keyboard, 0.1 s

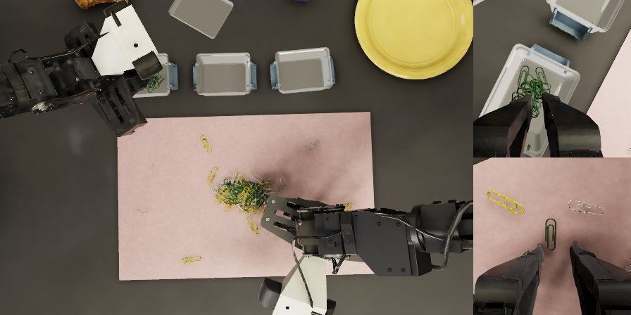R 96 843 -39, -1 100 0, -95 0 32, 22. L -146 806 168, 43 88 23, 49 -1 -87, 7. Camera 862, -2 100 7, 100 2 0

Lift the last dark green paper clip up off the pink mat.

L> x4
